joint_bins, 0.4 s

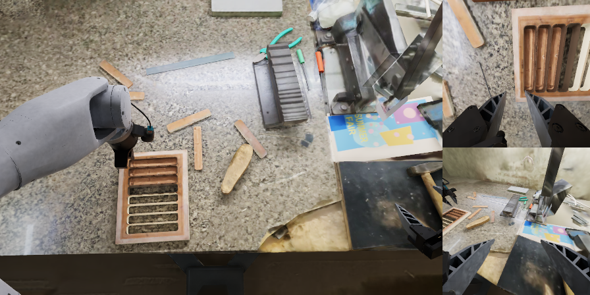R joints 0 53 22 -125 74 43 52, 248 -401 234, 76 28 -58, 36 -93 1, 82. L joints -50 -69 68 -97 -68 25 -50, 425 191 48, 5 6 -100, -100 0 -5, 33. Camera 159 -37 787, 34 -1 -94, -3 -100 0

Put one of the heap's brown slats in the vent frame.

128 128 128 128 128 128 128 253 137 124 130 149 133 119 119 104
